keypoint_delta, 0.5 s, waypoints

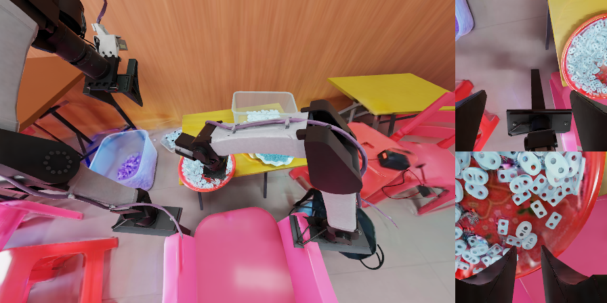R -60 506 251, 5 94 33, 98 1 -19, 24. L -323 247 385, 5 89 46, 100 -1 -8, 87. Camera 549, -3 81 59, 100 4 0

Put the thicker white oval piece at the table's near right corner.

R491500513499499502490501504 L500500500
